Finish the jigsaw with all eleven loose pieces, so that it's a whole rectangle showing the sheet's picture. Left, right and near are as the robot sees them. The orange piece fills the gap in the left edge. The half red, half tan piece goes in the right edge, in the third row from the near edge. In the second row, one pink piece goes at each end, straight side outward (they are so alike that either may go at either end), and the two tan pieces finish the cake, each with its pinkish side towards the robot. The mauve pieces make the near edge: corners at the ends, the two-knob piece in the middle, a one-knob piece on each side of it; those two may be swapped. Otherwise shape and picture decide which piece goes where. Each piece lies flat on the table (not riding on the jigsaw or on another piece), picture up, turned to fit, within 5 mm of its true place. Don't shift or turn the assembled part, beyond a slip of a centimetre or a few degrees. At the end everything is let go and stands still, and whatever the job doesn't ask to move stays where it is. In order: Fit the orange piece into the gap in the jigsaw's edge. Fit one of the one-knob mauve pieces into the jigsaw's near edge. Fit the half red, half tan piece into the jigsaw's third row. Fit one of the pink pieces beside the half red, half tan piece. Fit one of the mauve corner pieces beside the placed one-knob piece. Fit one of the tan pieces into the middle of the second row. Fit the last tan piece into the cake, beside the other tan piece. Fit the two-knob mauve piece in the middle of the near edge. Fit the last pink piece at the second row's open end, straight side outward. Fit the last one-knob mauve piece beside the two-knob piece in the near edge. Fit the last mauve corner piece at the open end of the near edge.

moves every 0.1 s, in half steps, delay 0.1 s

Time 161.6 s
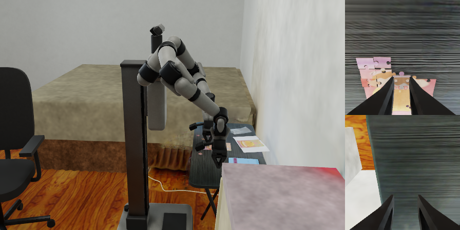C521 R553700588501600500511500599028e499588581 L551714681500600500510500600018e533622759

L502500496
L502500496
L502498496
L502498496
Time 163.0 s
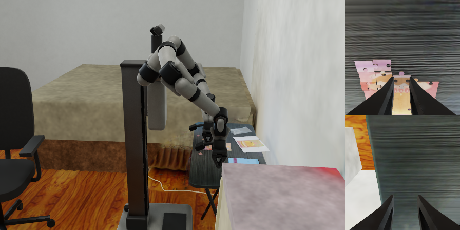C521 R553700588501600500511500599028e499588581 L551716681500600500512500599019e533623758

L502502498
hold
hold
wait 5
L500500500500498500514
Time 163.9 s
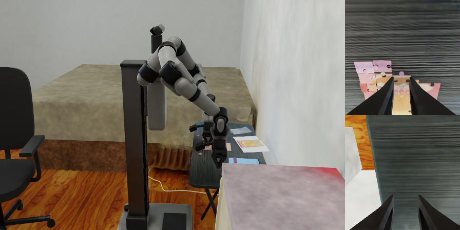C521 R553700588501600500511500599028e499588581 L551717680500600500512500599019e533623758

L500500500500498500509
hold
hold
hold
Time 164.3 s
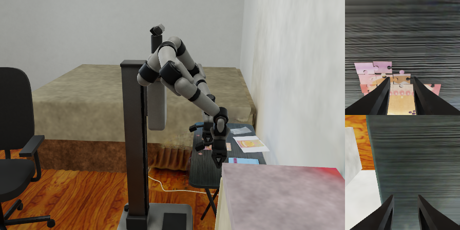C521 R553700588501600500511500599028e499588581 L551717680500600500512500599028e533623758

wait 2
L500486500
L500474500
L500478502
L500490504
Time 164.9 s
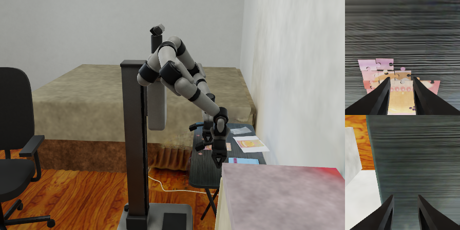C521 R553700588501600500511500599028e499588581 L551715680500600499512501599028e533622758

L498498504
L498498504
hold
hold
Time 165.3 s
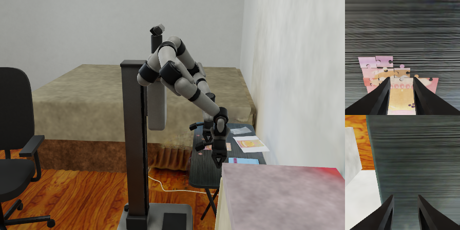C521 R553700588501600500511500599028e499588581 L551714680500600499511501599028e533622759

hold
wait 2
L496494526502506500504
L493490551500510500500
L490492573500512500500
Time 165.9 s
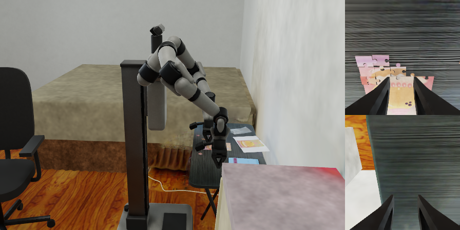C521 R553700588501600500511500599028e499588581 L551713683500600500512500599030e532620760

L487498577502510500500
L486498569502508500500
L491498549500508500500
L492498539500510500500
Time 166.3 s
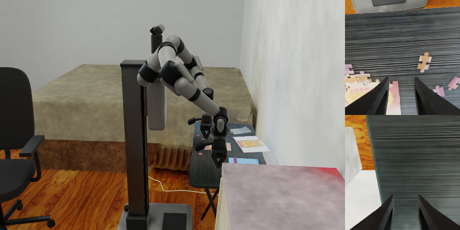C521 R553700587501600500511500599028e499588581 L550712696501600500517500599031e529613768

L492500533500510500500
L490500531500508500500
L489502525500508500500
L491506513500512502500
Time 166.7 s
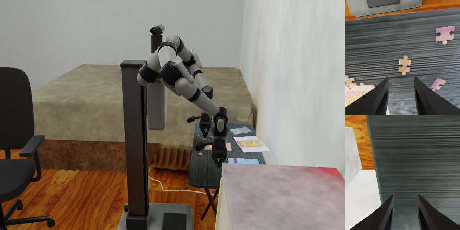C521 R553700588501600500511500599028e499588581 L549712702501600500521500598031e527610770

L494510504500514502500
L496514498500510500500
L496516500
L492516498
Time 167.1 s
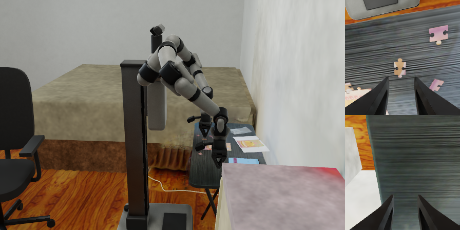C521 R553700587501600500511500599028e499588581 L550713703502600500526499597031e527610770

L492518498
L492512496
L492506496
L494504498
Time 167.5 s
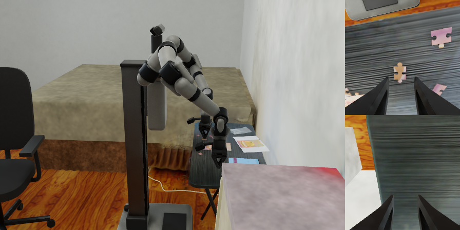C521 R553700588501600500511500599028e499588581 L549715703501600500526499596031e527611770

L494504498
L494504498
L494502498
L494502498
L496502500
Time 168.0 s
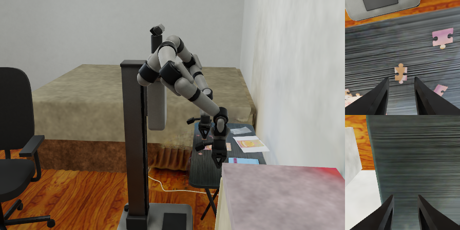C521 R553700587501600500511500599028e499588581 L549715703502600500527499596031e527611770

hold
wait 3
L498502500
L498508500
L498510500
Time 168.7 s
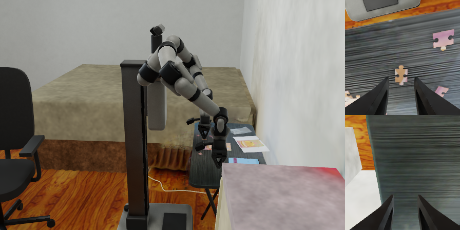C521 R553700587501600500511500599028e499588581 L549716703501600500527500596031e527612769

L498508500
L500504498
L502504498
L502504498
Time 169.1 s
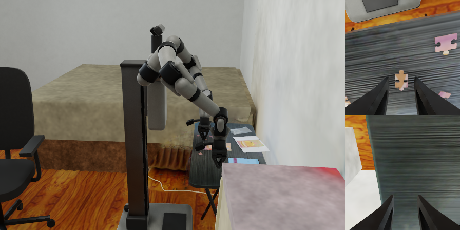C521 R553700587501600500511500599028e499588581 L548718703501600500528500596031e527613769

hold
L502502500
hold
L502504500500498500494
L502504500500498500494
L502502502500498500480
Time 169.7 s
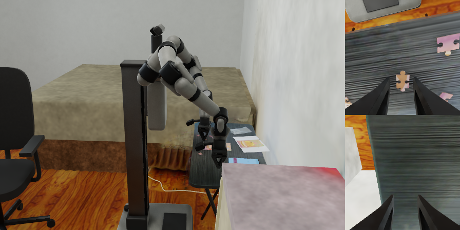C521 R553700588501600500511500599028e499588581 L548718703501600500528500596027e527613769

L504502506500498500483
L504504506502498500492
L502502504502498500495
L502502504502498500495
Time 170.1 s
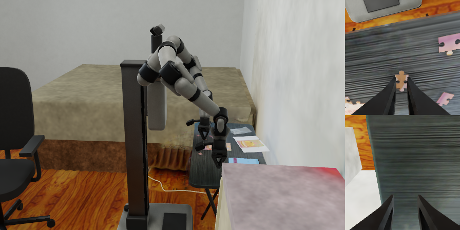C521 R553700588501600500511500599028e499588581 L548718703501600499528501596013e527613769

L502502504500498500495
L502498504
L502492504
L502480504
L504468504
L504474502
L502486502
L498494502
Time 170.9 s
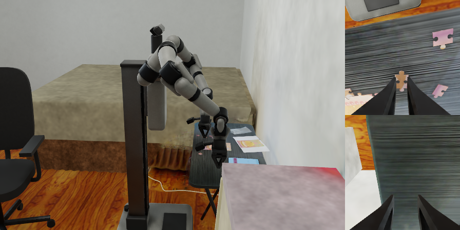C521 R553700588501600500511500599028e499588581 L549715703501600499527500596013e527611770

L498496500
L498496500
L498494500
L498496500
hold
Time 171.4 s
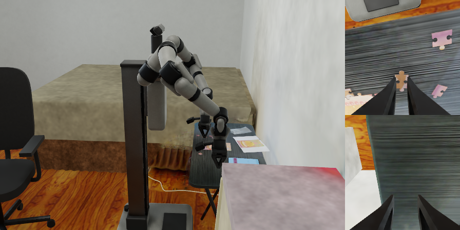C521 R553700588501600500511500599028e499588581 L548715703501600499527500596013e527611770

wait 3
L508492471500488500490
L513488443500474500490
L520484427498472496490
L516486433496476498490
